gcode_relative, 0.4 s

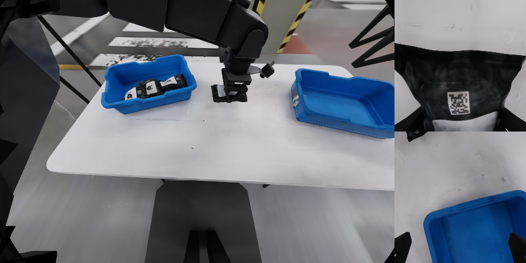R 503 -347 202, 21 35 -91, 85 -53 0, 100. L 532 -85 53, 1 4 -100, -100 0 -1, 60. Base. Camera 216 28 331, 50 0 -87, 0 -100 0

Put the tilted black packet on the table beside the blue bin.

T1 G91 G1 X1.7 Y3.8 Z-1.0 A0.0 B-0.1 C3.1 S99.4
T2 G91 G1 X0.4 Y-1.4 Z-18.3 A0.9 B0.3 C-0.2 S19.1
